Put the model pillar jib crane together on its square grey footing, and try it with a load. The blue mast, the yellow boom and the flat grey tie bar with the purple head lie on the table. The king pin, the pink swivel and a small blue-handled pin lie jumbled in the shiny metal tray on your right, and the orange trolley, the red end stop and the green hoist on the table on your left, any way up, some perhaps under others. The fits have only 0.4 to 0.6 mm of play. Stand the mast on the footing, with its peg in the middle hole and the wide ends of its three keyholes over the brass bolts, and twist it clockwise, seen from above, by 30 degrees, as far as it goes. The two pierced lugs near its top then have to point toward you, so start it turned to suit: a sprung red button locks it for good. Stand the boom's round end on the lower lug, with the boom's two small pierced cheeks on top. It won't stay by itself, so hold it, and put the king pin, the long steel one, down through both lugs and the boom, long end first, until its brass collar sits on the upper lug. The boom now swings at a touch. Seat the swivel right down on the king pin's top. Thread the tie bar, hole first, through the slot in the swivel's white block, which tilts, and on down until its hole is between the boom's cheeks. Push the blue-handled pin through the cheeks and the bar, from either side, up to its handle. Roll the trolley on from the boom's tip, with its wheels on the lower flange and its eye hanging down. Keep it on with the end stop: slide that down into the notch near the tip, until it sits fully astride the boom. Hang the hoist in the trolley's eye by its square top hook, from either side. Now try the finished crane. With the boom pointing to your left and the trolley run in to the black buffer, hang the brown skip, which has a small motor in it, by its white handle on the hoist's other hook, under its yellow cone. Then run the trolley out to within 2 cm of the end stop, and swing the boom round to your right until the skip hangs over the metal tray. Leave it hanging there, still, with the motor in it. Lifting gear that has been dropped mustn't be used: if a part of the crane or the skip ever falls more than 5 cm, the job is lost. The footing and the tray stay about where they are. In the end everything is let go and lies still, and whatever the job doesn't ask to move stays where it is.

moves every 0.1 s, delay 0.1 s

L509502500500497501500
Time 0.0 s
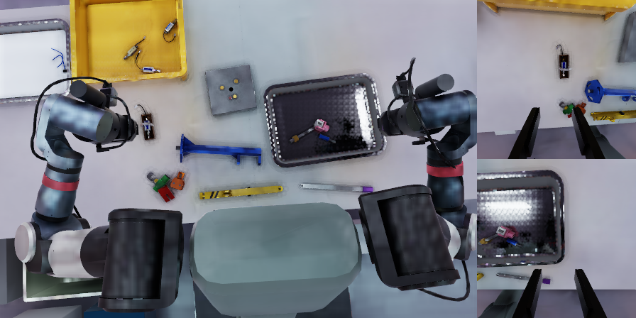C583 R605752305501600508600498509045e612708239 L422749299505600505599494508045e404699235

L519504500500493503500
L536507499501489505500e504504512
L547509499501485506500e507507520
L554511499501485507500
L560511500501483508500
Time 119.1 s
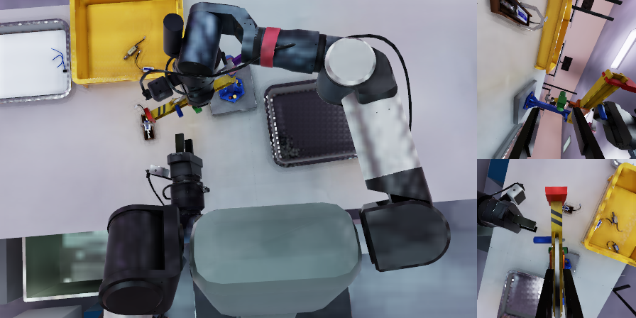C583 R471726321481598492458499591009e544657308 L459757300492514599498401514045e444707191

L478513502495507544500
L478512505495508544500
L477511508495508545500
L474512515496507545500
L473514520497506544500e493512519
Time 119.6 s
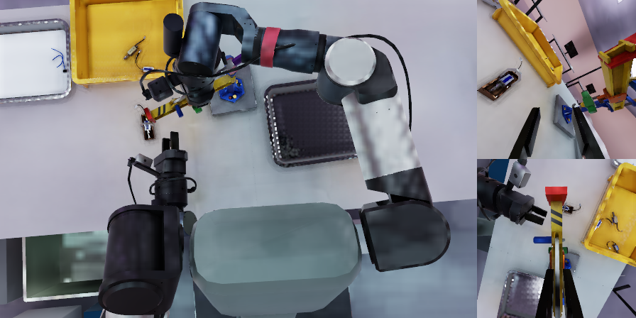C583 R471726321481598492458499591009e544657308 L448763303493516599568428516045e444709192

L470516514494505543500e493509515
L467518506490505541500
L469517498489503534500
L474515495491501527500
L482512494493501518500
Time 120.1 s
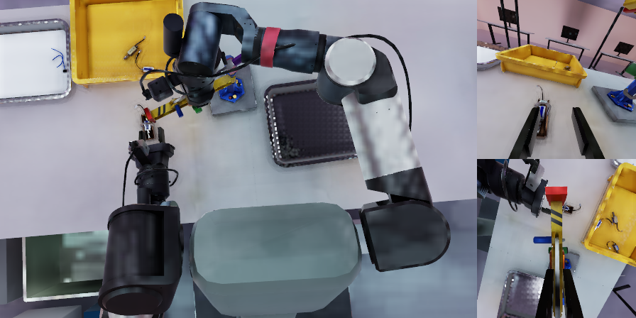C583 R471726321481598492458499591009e544657308 L433771306487524596599492515045e443712197

L488508496495500511500
L494504498498500506500
L498502498
hold
hold
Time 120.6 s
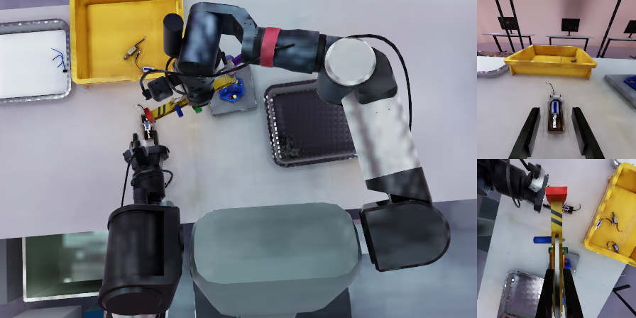C583 R471726321481598492458499591009e544657308 L430773305485526596599500515045e444713198

hold
R498500504499505501500 L499507505
R497500509499510502500 L498514511500499500500
R496501511499512503500 L498512516
R496500512499512503500 L498507517
R497500510499510502500 L497504515
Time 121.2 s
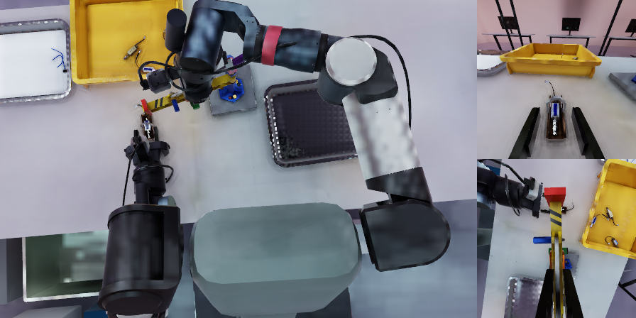C583 R469726325477597494472500596009e545657308 L430777310485525595599501516045e444715202

R498500507499507502500 L498504513
R499500503499503501500 L499502507500500500460
L500501502500500500460
L500501500499500500468
L499501500499500500468
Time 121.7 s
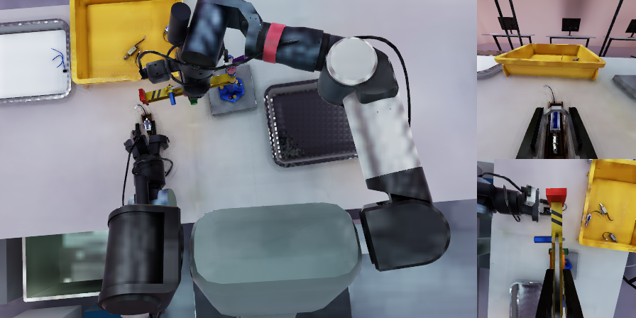C583 R469726327475597494478500598009e545658308 L429777314485525596599501515034e444717206

L499501499500500499468
L500502499
hold
hold
hold
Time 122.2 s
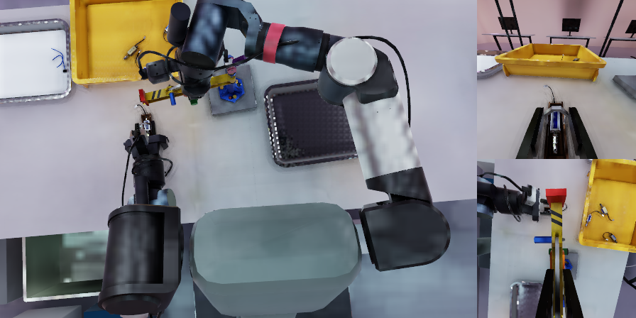C583 R469726326475597494478500598009e545658308 L429777314485525596599500516034e444717205

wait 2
L502492500
L503483500
L515483505502500500490
L527489509504501500490
L542493514505503500490
L549493517506503500490
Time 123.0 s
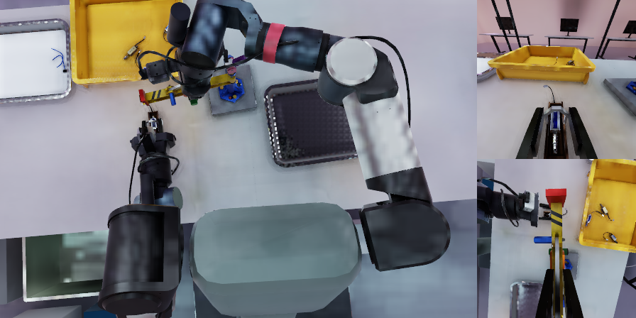C583 R469726326475597494478500598009e545658308 L439773316487524596599500513034e449717205

L552494519506503499490
L552494520506503499490e514508518
L548493522508504500490e506509523
L545493523509506499490
L527492526510507499490
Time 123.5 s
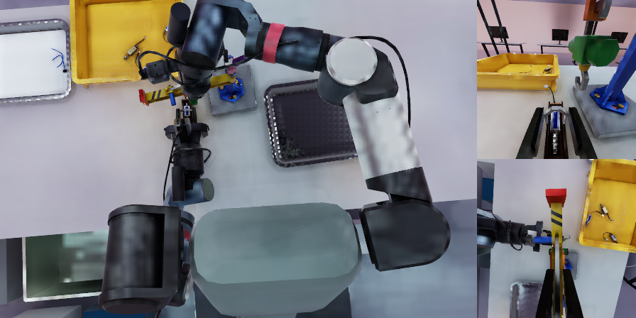C583 R469726326475597494478500598009e545658308 L464772326495513599600499506034e455721213

L514490528511507499490
L501482522509505501490
L499475515506504501490e480500508
L497476507504502500490e483498498
L499480503
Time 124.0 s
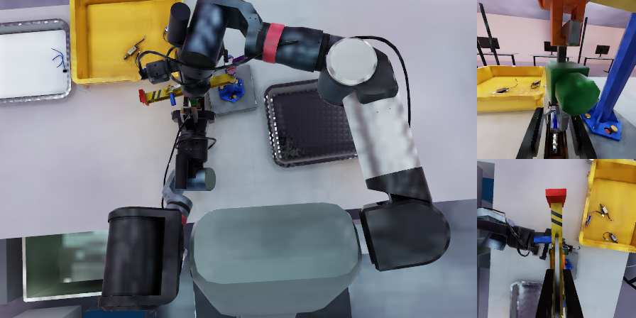C583 R469726326475597494478500598009e545658308 L467764335503502600600497497034e450723222

L500488500
L498494500
L498497500
L499497501
L499497501
L499497500
L499497500
L499498500
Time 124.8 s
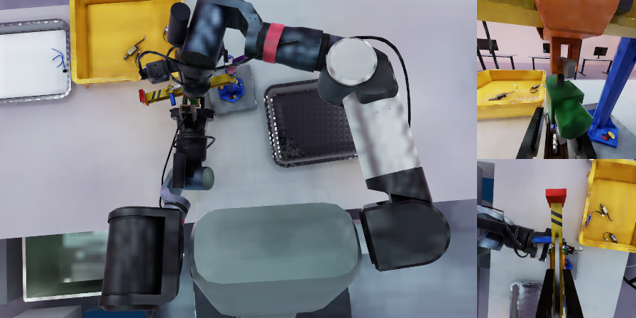C583 R469726326475597494478500598009e545658308 L467762334503501600600497497034e449723221

hold
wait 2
L500500496501500501490
L501500491501500502490
L503503488
L503502488
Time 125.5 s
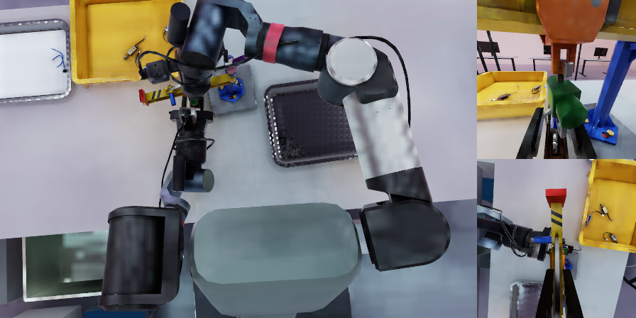C583 R469726326475597494478500598009e545658308 L467762332503500600600499497034e449722219

L503502492498500500490
L502504495495500500490e494498494
L501504498494500500490e494498495
L502504498494501500490
L501504499495500500490
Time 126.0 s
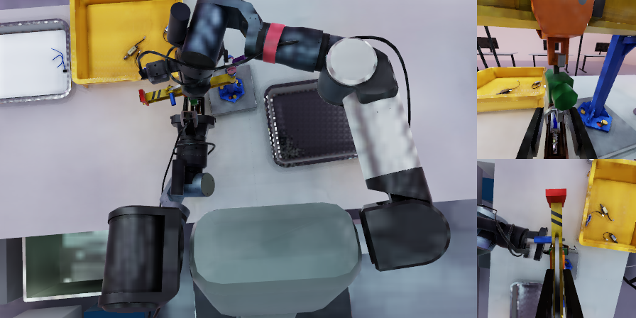C583 R469726326475597494478500598009e545658308 L468764329503508600600500497034e448721216

L501504499495500499490
L501502500497500499490
hold
hold
hold
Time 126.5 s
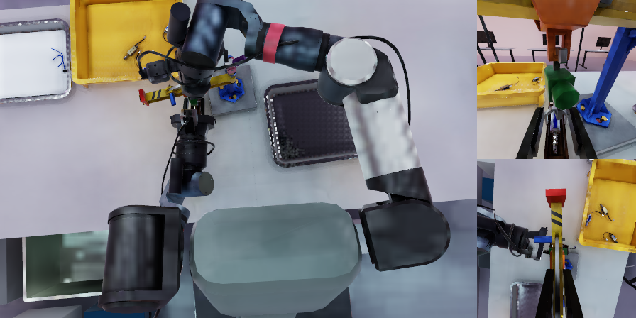C583 R469726326475597494478500598009e545658308 L468765329503512599600499497034e449721214

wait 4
L501500500500500500514
L501500500500500500512
L500500500500500500510
hold
hold
hold
